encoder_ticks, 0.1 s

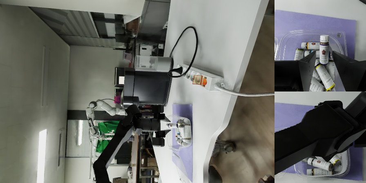R joints -8 137 111 -43 -23 -46, 541 -7 72, 36 34 -87, 68 -74 -1, 36. Camera -33 -501 310, 88 47 -10, -7 -8 -99
1960,3611,3305,1557,1788,1524,36

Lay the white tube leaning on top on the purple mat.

1969,3640,3313,1584,1794,1536,37
